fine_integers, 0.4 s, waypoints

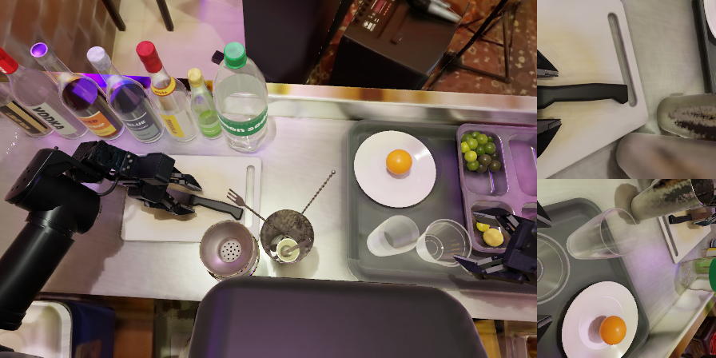R 261 -305 147, 31 62 -72, 89 -46 -1, 79. L 323 209 36, -12 -66 -74, -98 18 0, 41. Camera 139 32 810, 29 2 -96, 7 -100 0
26128,-30451,14679,-22239,-13465,-8871,7937,32300,20922,3594,16034,-19301,6169,4096

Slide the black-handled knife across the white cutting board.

35367,-23531,15354,-19082,-15695,-8234,4219,32288,20771,2692,16151,-19196,6212,0
